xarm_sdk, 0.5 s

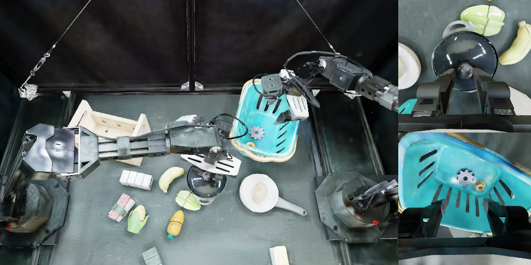R 258 -244 139, -3 36 -93, -99 -10 0, 61. L 80 -44 91, -1 0 -100, 34 94 0, 26. Camera -160 -5 850, 44 -2 -90, -1 -100 1
right.set_servo_cartesian([257.8, -244.5, 139.1, -179.7, 21.5, -83.9])
right.set_gripper_position(844)
left.set_servo_cartesian([80.2, -43.9, 90.6, -179.8, -0.3, 159.9])
left.set_gripper_position(354)

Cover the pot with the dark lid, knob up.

right.set_servo_cartesian([253.5, -240.1, 138.1, -180.2, 21.5, -84.6])
left.set_servo_cartesian([80.1, -44.0, 92.4, -179.7, -0.3, 159.9])
left.set_gripper_position(668)
